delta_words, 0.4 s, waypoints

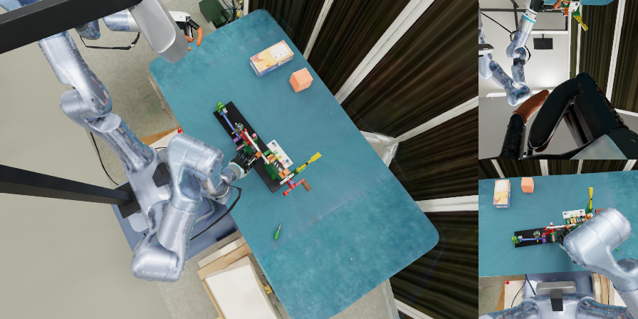R 82 888 241, 96 3 28, -4 100 5, 12, tips -33 97 109, -57 109 137, -43 77 79, -57 76 66, -73 78 56. L -145 649 527, 59 3 -81, 81 -1 59, 23, tips 13 95 118, 35 122 141, 30 83 80, 44 81 69, 59 84 56. Camera 1051, 0 97 24, 100 0 0

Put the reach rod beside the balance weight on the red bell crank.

R left 22 down 4 near 30 tipnear 6 ccw 2 tipleft 4 open 6t501500499i500500500 L away 1 tipaway 0 open 4t500501499i500499500
